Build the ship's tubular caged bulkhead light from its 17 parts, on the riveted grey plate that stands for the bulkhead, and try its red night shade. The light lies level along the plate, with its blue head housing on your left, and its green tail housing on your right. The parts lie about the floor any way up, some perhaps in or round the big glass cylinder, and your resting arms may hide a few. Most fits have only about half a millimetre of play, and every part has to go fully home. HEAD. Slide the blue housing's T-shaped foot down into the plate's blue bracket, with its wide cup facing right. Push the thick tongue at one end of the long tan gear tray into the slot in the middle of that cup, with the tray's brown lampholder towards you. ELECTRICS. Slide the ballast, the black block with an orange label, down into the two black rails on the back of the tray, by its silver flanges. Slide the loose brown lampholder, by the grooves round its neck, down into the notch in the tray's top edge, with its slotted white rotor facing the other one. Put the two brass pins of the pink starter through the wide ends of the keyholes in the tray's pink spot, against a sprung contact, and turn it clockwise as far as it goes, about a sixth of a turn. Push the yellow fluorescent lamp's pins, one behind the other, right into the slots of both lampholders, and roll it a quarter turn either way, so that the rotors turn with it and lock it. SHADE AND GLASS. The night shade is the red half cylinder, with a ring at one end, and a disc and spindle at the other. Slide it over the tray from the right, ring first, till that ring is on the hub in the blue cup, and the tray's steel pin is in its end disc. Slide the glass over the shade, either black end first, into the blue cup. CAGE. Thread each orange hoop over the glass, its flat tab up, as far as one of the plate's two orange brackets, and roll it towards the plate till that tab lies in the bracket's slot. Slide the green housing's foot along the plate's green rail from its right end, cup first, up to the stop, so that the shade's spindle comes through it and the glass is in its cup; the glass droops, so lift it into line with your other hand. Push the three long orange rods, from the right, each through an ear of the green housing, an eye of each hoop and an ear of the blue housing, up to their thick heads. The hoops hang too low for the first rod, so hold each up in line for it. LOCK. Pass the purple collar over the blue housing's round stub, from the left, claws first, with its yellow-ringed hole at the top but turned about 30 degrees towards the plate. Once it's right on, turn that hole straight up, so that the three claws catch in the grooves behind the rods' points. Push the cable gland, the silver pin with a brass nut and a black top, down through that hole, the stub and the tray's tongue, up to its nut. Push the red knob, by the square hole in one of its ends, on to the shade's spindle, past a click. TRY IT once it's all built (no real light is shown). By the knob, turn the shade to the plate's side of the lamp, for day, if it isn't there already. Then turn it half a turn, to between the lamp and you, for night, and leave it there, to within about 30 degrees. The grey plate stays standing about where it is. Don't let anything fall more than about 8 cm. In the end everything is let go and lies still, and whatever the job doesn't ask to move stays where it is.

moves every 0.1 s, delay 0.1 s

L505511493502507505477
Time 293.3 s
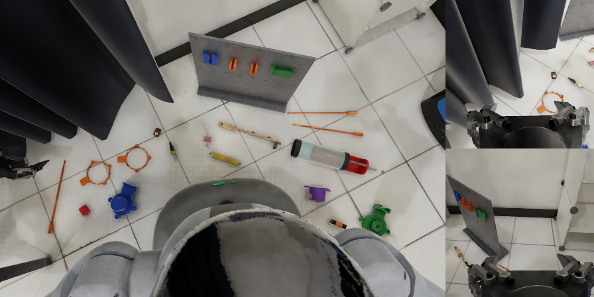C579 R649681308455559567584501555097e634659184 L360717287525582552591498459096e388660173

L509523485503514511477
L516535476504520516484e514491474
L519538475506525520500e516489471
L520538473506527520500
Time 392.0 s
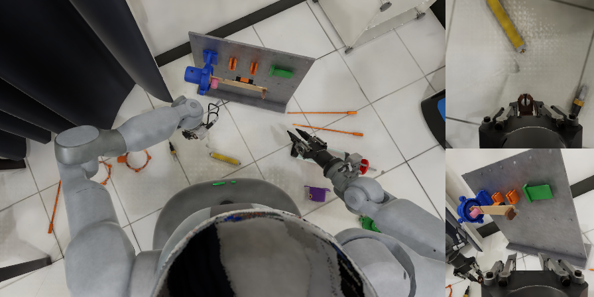C579 R561736312448547571584542534036e646646204 L475800323502600500429501429025e414677279

L511532496500490501490
L502528498
L496518502
L498511501
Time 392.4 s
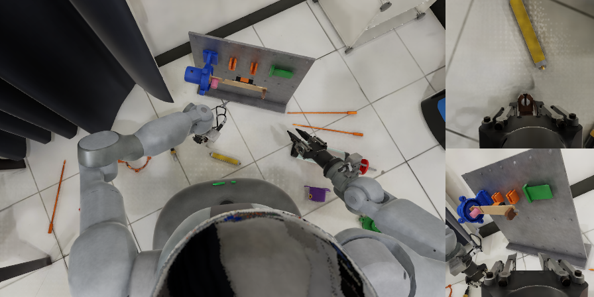C579 R561736312448547571584542534036e646646204 L481811322502600500438501421025e423684278

L501507500
L501506499
L500505499
L500504499
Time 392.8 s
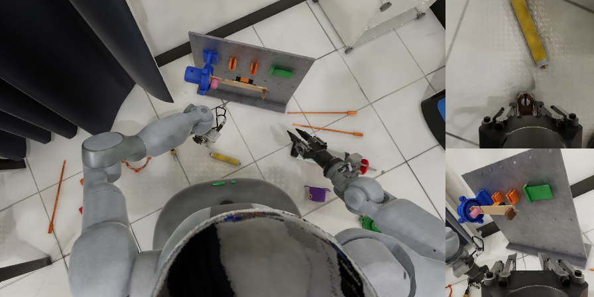C579 R561736312448547571584542534036e646646204 L481814322502600500439501421025e425686277

L500504499
L501503499
L501502499
L501502499
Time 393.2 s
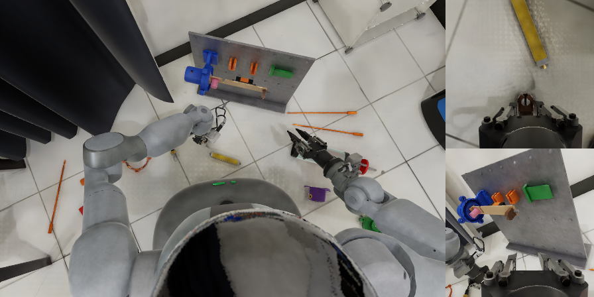C579 R561736312448547571584542534036e645647202 L480814322501600500439501421025e425686277

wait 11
R504501501500502500500e496505492
R517502502499506499500e487513472
R537503501498511497500e474519448
R558504496496516495500e462520433
R573506487495518494500e453516431
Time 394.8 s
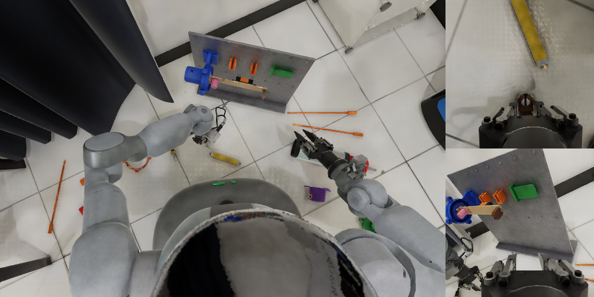C579 R571738311456551574588539525036e640651191 L480814322501600500439501421025e425686277

R572505481495517494500e454510441
R553504483496513495500e466505462
R525501492498507497500e484502483
R507499498
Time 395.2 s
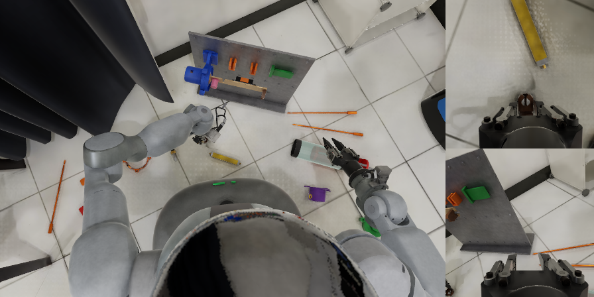C579 R594741306476560577594533504036e626655171 L480814322501600500439501421025e425686277

hold
hold
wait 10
R513508495499508504500e491504493
R541527479495527513500e471513479
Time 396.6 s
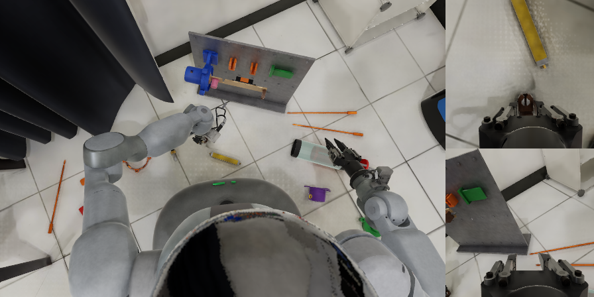C579 R595741305477560577594534502036e624656169 L480814322501600500439501421025e425686277

R558546460492541519500e454520469
R544544458493534516500e458517475
R517522478497516508500e478509488
R503505496500504502500
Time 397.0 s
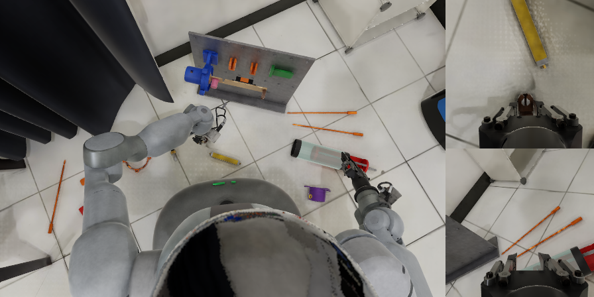C579 R613755293498565576577549460036e612660160 L480814322501600500439501421025e425686277

R499500502
hold
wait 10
R498494496498491494500e513484502
R486485486495470483500e539451511
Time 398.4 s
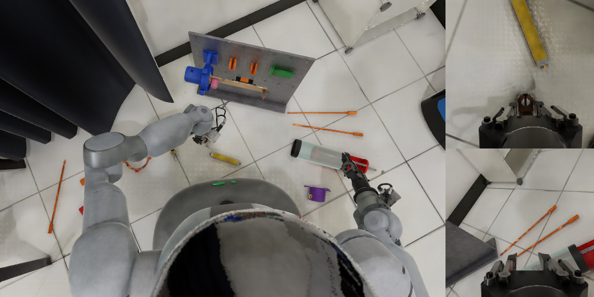C579 R613755292499565576577549460036e612659160 L480814322501600500439501421025e425686277

R467482477493452478500e557429524
R462488480493458485500e548443529
R479495492496480494500e523475518
R495498500499495499500
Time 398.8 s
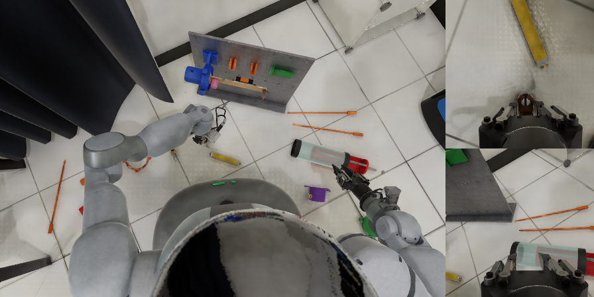C579 R602750284477572565596528502036e627640167 L480814322501600500439501421025e425686277

hold
hold
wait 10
R504484523509500497500e496508497
R511444568529501491500e487528492
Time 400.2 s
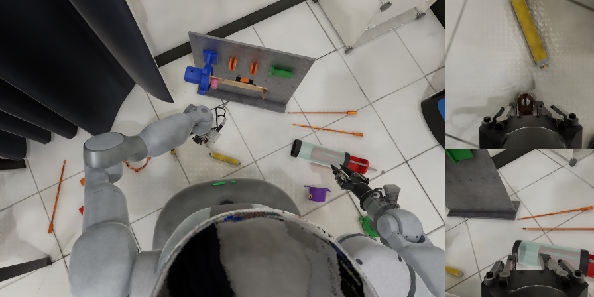C579 R602748288477570567596526506036e627642168 L480814322501600500439501421025e425686277

R513406593544502488500e479543490
R506416568537502491500e482537494
R502462526516502497500e490518497
R499494504
